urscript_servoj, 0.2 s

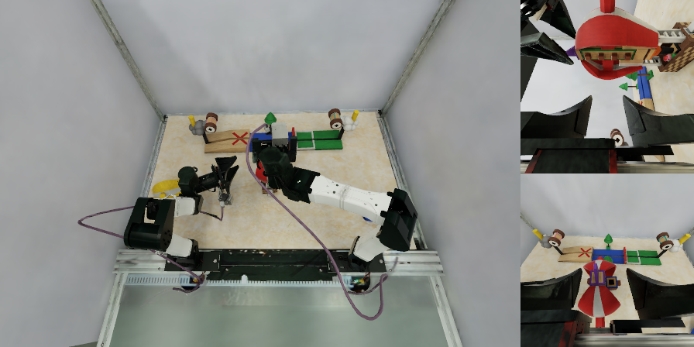R joints 60 88 73 -1 56 14, 336 0 298, 98 6 -18, 6 -100 -2, 89. L joints -6 84 21 63 63 91, 324 140 196, 37 -93 0, 0 0 -100, 62. Camera -156 12 972, 49 4 -87, 1 -100 -4
servoj([1.0542, 1.5418, 1.2768, -0.0214, 0.9755, 0.2438]) # right
rq_move(2) # right
servoj([-0.1078, 1.4730, 0.3628, 1.0968, 1.0974, 1.5826]) # left
rq_move(80) # left

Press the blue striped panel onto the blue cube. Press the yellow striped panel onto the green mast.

servoj([1.0513, 1.5737, 1.3064, -0.0279, 1.0280, 0.2314]) # right
rq_move(1) # right
rq_move(79) # left
